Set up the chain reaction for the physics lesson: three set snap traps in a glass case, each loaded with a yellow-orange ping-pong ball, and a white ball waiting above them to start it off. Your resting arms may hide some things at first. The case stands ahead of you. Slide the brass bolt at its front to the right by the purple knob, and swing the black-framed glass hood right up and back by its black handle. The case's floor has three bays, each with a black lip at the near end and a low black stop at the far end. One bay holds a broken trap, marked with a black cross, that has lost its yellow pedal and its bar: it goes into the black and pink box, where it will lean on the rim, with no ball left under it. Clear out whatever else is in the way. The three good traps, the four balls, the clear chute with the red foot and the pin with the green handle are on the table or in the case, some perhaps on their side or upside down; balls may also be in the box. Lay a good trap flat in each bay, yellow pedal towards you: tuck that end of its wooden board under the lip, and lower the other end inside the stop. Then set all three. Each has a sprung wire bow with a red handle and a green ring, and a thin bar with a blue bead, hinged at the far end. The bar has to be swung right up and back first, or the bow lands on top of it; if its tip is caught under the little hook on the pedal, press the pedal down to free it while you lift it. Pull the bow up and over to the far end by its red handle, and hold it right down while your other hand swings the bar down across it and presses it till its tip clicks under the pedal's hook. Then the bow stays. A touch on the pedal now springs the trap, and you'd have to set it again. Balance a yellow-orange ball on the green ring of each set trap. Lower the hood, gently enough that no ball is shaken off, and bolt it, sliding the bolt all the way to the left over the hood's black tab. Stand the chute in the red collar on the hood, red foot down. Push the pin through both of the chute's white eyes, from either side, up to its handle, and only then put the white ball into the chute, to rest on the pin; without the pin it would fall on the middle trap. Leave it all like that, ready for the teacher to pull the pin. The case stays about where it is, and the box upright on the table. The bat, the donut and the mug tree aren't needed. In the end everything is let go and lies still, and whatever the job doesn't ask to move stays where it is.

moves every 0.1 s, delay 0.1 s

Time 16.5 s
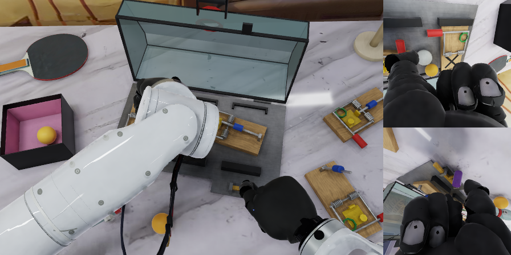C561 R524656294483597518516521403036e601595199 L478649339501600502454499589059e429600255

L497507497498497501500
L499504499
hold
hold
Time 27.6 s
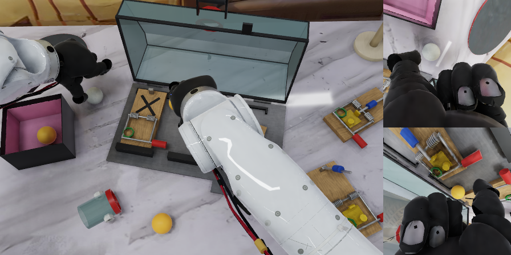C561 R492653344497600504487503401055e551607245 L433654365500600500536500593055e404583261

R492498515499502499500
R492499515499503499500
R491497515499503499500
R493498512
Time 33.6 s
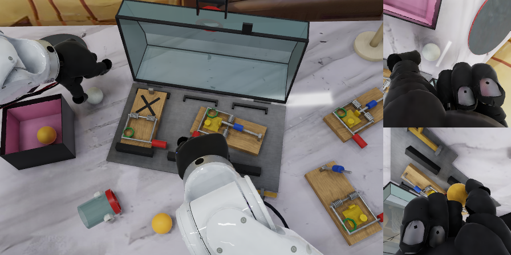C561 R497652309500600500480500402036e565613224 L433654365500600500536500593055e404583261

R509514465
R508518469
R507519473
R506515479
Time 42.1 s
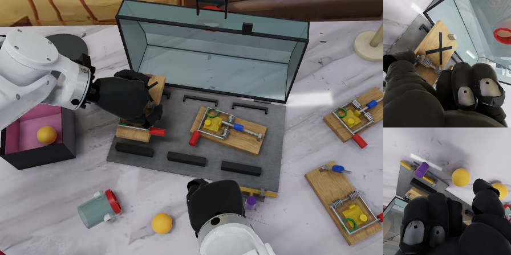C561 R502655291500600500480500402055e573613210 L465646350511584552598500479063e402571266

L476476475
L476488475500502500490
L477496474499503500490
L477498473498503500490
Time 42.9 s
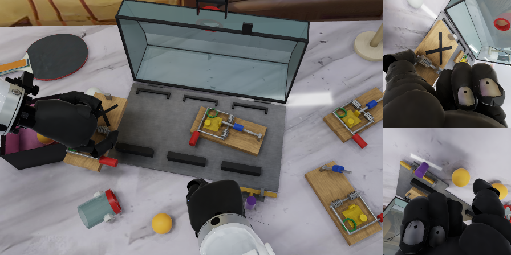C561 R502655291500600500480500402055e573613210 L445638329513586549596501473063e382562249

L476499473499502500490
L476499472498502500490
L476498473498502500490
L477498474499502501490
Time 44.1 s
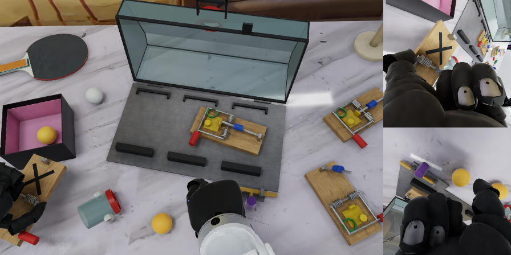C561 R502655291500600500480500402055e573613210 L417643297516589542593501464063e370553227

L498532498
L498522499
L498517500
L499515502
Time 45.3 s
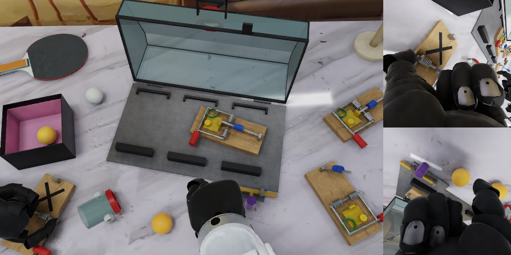C561 R502655291500600500480500402055e573613210 L416662296516590541593500464062e374561233

L499504502
L499501502
L499500502
L499500502
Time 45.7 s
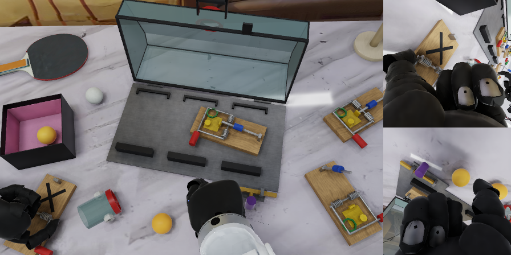C561 R502655291500600500480500402055e573613211 L416663296516590542593500464062e374562234

L499500502
L499500502
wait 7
R502498515499502497505 L499500502500500500514
R505497529498503494505 L499500502500500500511
R505494535500503494500 L500500502500500501507
R506495535500503494505 L500490503500500501509
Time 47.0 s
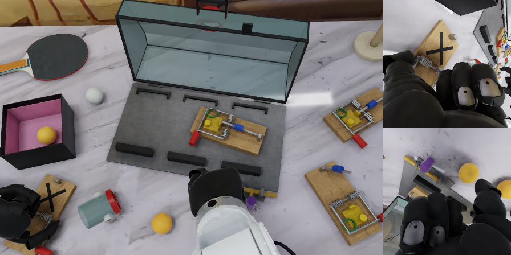C561 R504655297505600497478499402058e570613216 L416663296516590541593500464066e374562234

R506496536499503494505 L502479504500500500508
R506495534499503494500 L501477505
R506495534499504494505 L501477502
R506495536499504494505 L500475499
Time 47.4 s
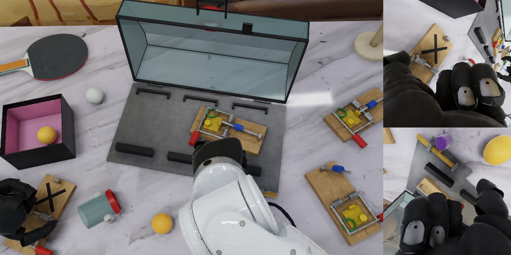C561 R507654310514599495474499403063e564613226 L416657297515590541593501464073e373559232

R506495534499503494500 L499476498
R506495534499503494505 L499486500
R506496534499503494505 L500495500
R505496532499503495500
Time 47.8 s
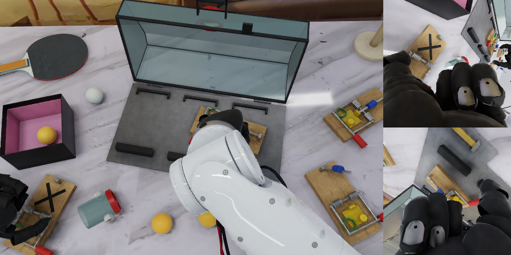C561 R510652323522597492470499405069e558610237 L416651296515590541593501464073e371555229

R503497519499502497500
R502498515499502497505
R502499515499502497505
R502498516500501497500
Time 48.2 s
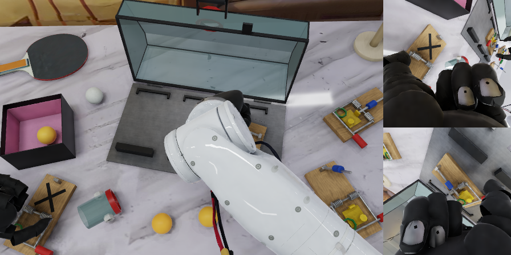C561 R511652332527596489467499406073e554607244 L416650296515590541593501464073e371555229

R502498513500501498500
R501498510500501498500
R501498509
R501499508500500499500
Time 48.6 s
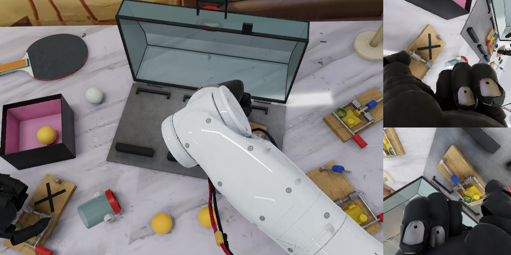C561 R513651336530595489465500406074e552605248 L416650296515590541593501464073e371555229

R501499508499501499500
R500499508499501499500
R499499506
R499500503
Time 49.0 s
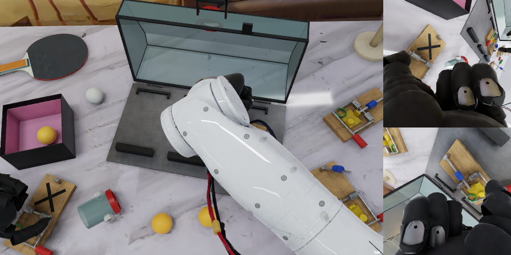C561 R513650339532594488464500407074e550604250 L416650296515590541593501464073e371555229

hold
hold
hold
R500512499
R501521498
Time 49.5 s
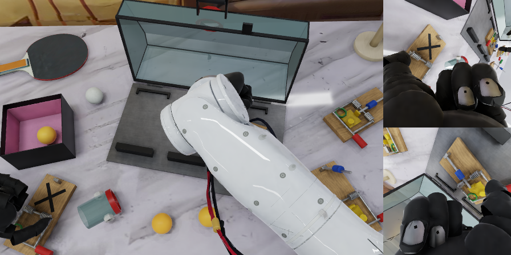C561 R513651340531594488464500407074e550603250 L416650296515590541593501464073e371555229

R502522495499501499500
R501518495
R500515497
R501514497
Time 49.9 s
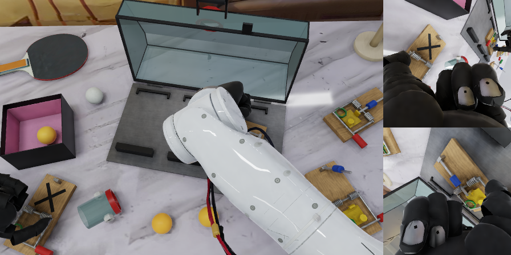C561 R514658340532594488464500407074e549604249 L416650296515590541593501464073e371555229

R501512497
R500507498
R500507498
R500508498
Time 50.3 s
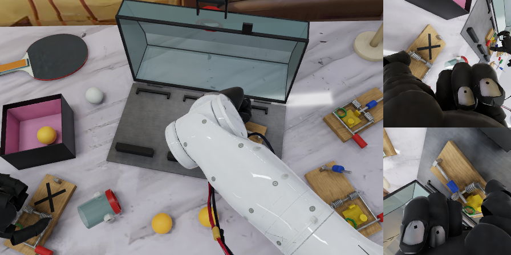C561 R514661339532594488464500407074e548605248 L416650296515590541593501464073e371555229

R501509498
R500509498
R500507498
R500504498
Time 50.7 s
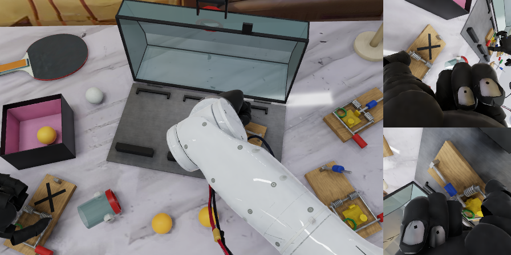C561 R514664339532594488464500407074e548605248 L416650296515590541593501464073e371555229

R500502498
R500502499500501500460
R500502499500501500460
R500501499500500500460
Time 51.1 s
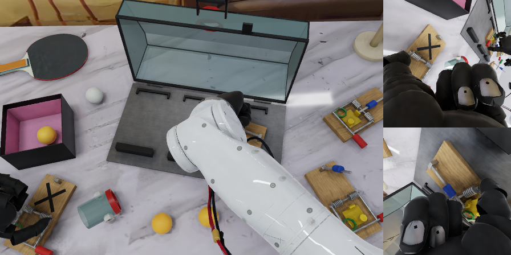C561 R514665339532594488463500407064e548605248 L416650296515590541593501464073e371555229

R500501499499500500460
R500501499499500500460
hold
hold
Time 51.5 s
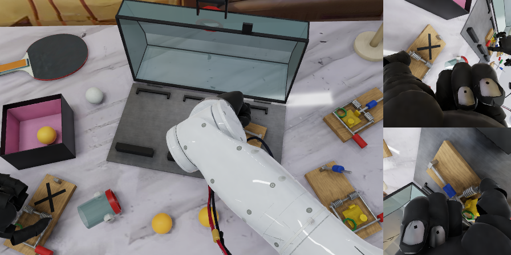C561 R514665339532594488463500407064e548605248 L416650296515590541593501464073e371555229

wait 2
R499484500500497500490
R498467500500494500490
R494465506503487500490
R492472508504482500490
R493480507503481500490
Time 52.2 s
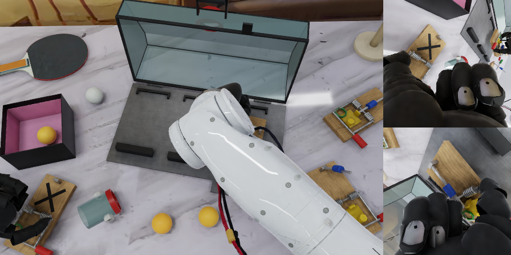C561 R513656338534594490476499403064e553605248 L416650296515590541593501464073e371555229

R493482506502482500490
R493485506502482499490
R493486508503481499490
R493489507503481500490
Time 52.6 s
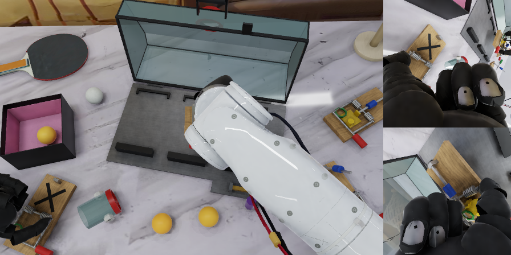C561 R510652339536593500504499400064e560604248 L416650296515590541593501464073e371555229

R493491507503482500490
R492493507503482499490
R492494507502481499490
R492494507502481500490
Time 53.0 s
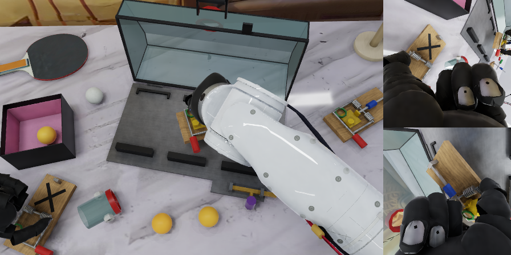C561 R506650341535593511531500405064e566602249 L416650296515590541593501464073e371555229

R494495508502482500490
R494495507502482499490
R494495507502482499490
R493495508502482499490
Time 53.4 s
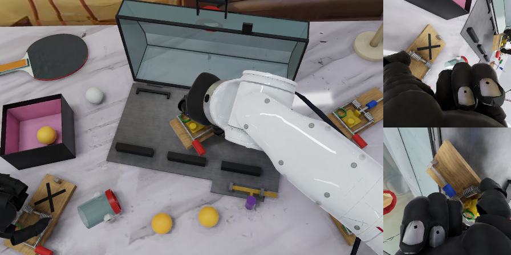C561 R503650342530593521556500417064e570598252 L416650296515590541593501464073e371555229

R493495508503482499490
R493496508503482499490
R494498507502481499490
R495500507502481499490
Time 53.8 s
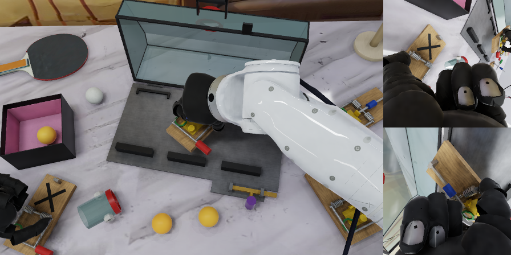C561 R499650343524593530576501435064e572593257 L416650296515590541593501464073e371555229

R495501508502482499490
R495505507501482499490
R493507507501482499490
R493509507502482498490
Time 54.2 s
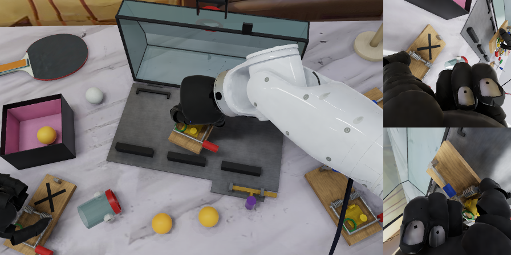C561 R497653345515592535591501458064e570587263 L416650296515590541593501464073e371555229

R495508506502484498490
R497505505501489499490
R498504505501494500490
R498504504502497500490
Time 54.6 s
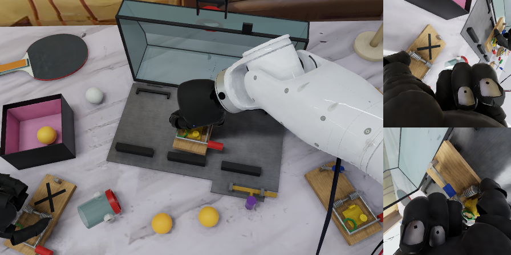C561 R495657346509592538597500476064e565582268 L416650296515590541593501464073e371555229

R498505502
R498505501501498500490
R497505500
R498505501501498500490
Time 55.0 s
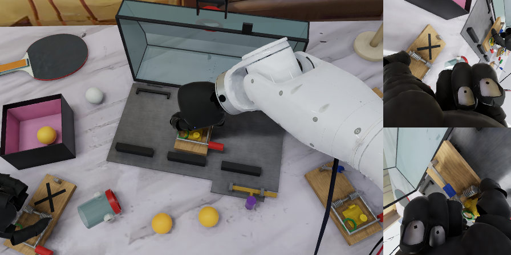C561 R495660347509592539598500478064e562582269 L416650296515590541593501464073e371555229

R497502501
R498500501
R497497501
R497497501
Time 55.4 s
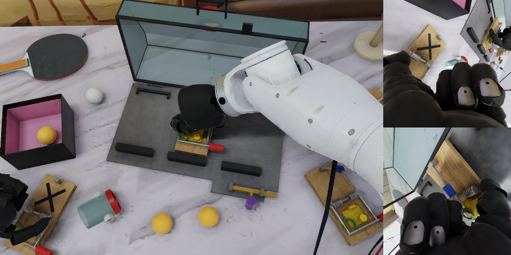C561 R495662347509592539598500479064e561582269 L416650296515590541593501464073e371555229

R497497501
R498497501
R498497501
R499498500
hold
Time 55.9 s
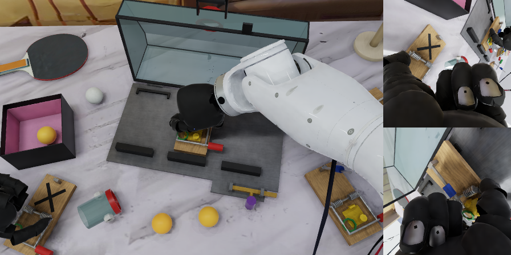C561 R494661347508591540598500480064e561582269 L416650296515590541593501464073e371555229

hold
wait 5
R499504501
R498508501499500499490
R497508498
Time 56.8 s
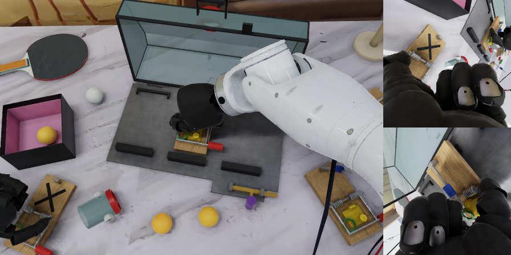C561 R494662347508591540598500480064e560582269 L416650296515590541593501464073e371555229

R496506497
R497504495
R498503492
R499502492
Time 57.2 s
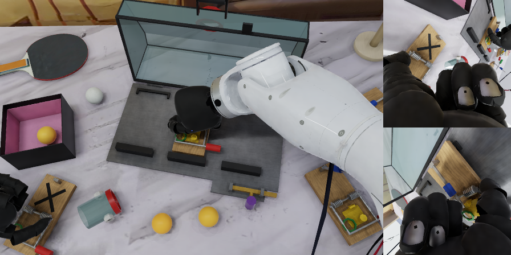C561 R493663347509591540598499480063e559583269 L416650296515590541593501464073e371555229

R499502492
R499502491
R499502493
R499502496
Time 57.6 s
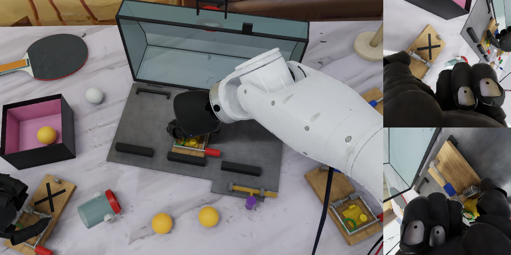C561 R493663344509591540598499480063e561584268 L416650296515590541593501464073e371555229

R500501498
R500501498
R500501498
R500501498
R500501498
R500501498
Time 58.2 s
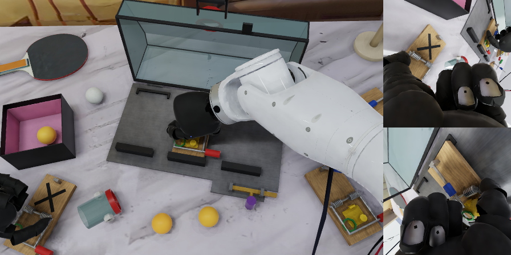C561 R493663344509591540598499480063e562584268 L416650296515590541593501464073e371555229

R500501499
R500501499
R500501499
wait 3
R499501497
R499501495
R499501496
R499502497
R499502497
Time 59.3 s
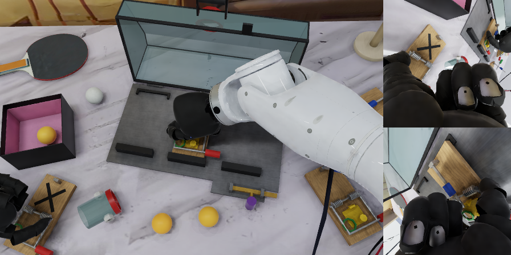C561 R493663343509591540598499480063e562584268 L416650296515590541593501464073e371555229

R499501497
R499501497
R499502497
R499502497
R499502498
R499502498
R499501498
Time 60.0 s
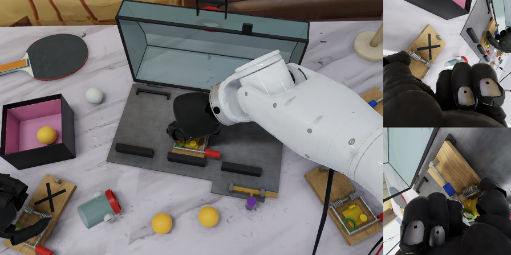C561 R493663343509591540598499479063e562584268 L416650296515590541593501464073e371555229

R499501498
R499501497
R499501498
R500503499496499500490
R500505500493499501490
R500503501496500500514
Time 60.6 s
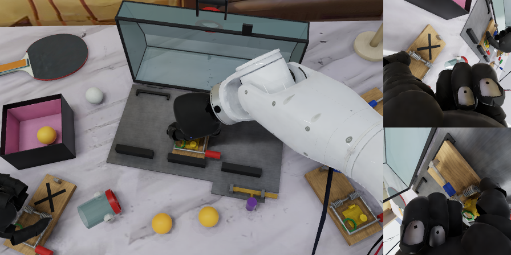C561 R493664343508593536598500480062e561584268 L416650296515590541593501464074e371555229

R500502502499501499511
R501501502501500499508
R501499503
R501498503
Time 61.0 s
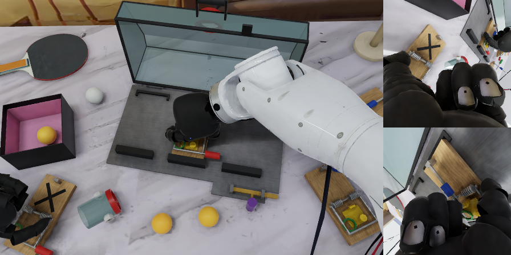C561 R492665342508594533598499480067e558583269 L416650296515590541593501464074e371555229

R501498503
R501482506501501500508
R502467509501501501508
R509464505502504501500
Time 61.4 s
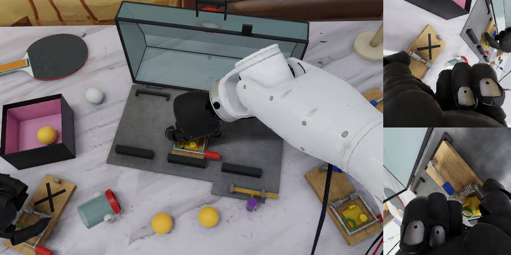C561 R493662343508594533598498480072e561583269 L416650296515590541593501464074e371555229

R517471498502507499500
R526485491502509499500
R531493489502509500500
R535499488502510500500e538502481
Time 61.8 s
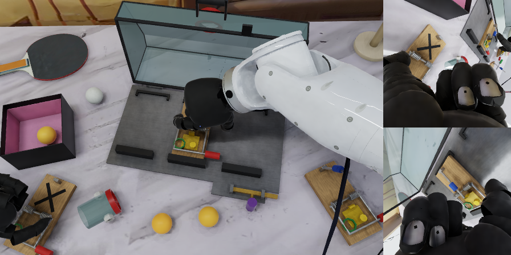C561 R501652342514593535595498469074e574583265 L416650296515590541593501464074e371555229

R523499492501507500500e525496490
R524500492501506498500
R529498492502508499500
R536499490502510499500
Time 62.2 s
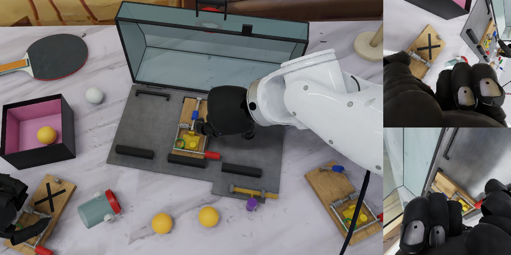C561 R512652338518592534591497458074e585583258 L416650296515590541593501464074e371555229

R524500492501507499500
R523499493501506499500
R529497493502509499500
R537499492502511499500
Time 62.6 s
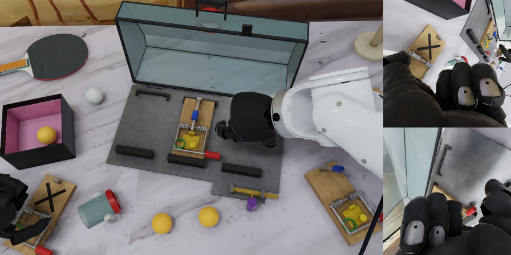C561 R523652335524591534585497448074e593583251 L416650296515590541593501464074e371555229

R523499493501506500500
R524499498501507499500
R531498502502510499500
R538499502502511498500
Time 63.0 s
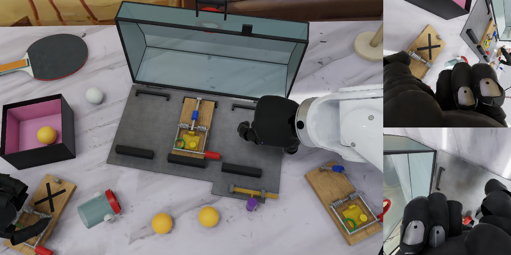C561 R535652333529590532578497438074e600582245 L416650296515590541593501464074e371555229

R525499500501507499500
R523499505502506499500
R529498510502509499500
R537499513502511498500
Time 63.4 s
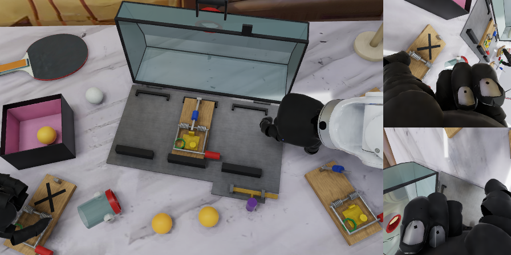C561 R546652334534589531571497429074e604581241 L416650296515590541593501464074e371555229

R526499509501507499500
R525499510501507499500
R529499514502509499500
R536499517502510498500
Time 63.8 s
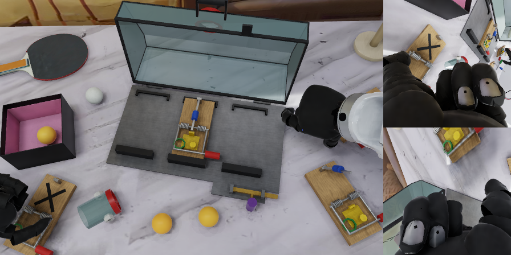C561 R557651338539588528562498422074e605580239 L416650296515590541593501464074e371555229

R525499511501507499500
R525498512501507499500
R529497515502509499500
R532497516502510499500
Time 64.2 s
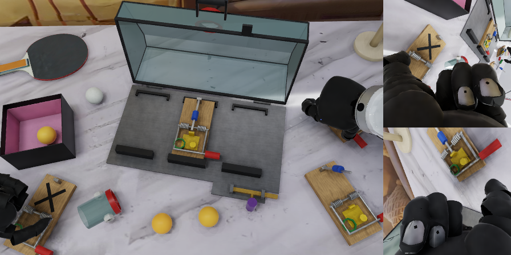C561 R568652342543587525553498415074e606579239 L416650296515590541593501464074e371555229

R523497512502507499500
R518497511502506499500
R516498510501506499500
R515497509501505499500
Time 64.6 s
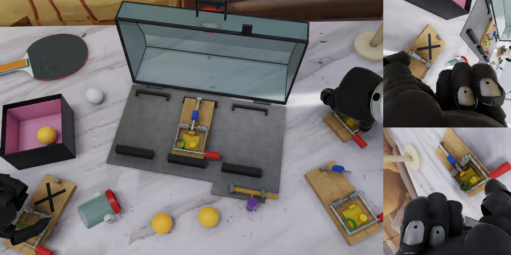C561 R578652346547586522544499410074e605579240 L416650296515590541593501464074e371555229

R512497507501504500500
R509497506501504500500
R508498505501503500500
R507498505501503500500
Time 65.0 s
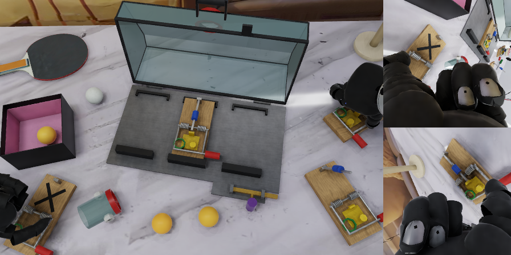C561 R582652348548585520539499408074e605579241 L416650296515590541593501464074e371555229

R508497505501503500500
R507497505501503500500
R506497505
R502498503
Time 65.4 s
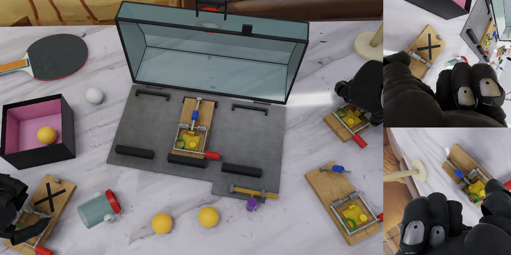C561 R585652349549585518536500407074e605580241 L416650296515590541593501464074e371555229

R500498502
R500498502
R500498502
R500498502
R500498501
hold
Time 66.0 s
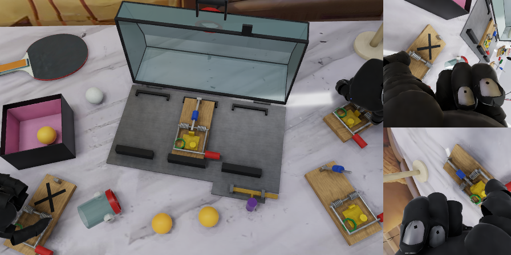C561 R585651350549585519535500406074e604580241 L416650296515590541593501464074e371555229

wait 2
R503511500
R505520499
R505522497
R504519497
R503516499
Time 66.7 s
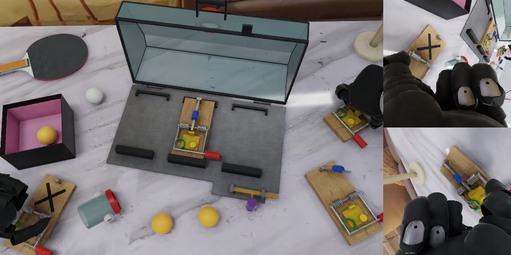C561 R587657350549585519535501406074e603581242 L416650296515590541593501464074e371555229

R503515498
R502512498
R502511498
R501510499
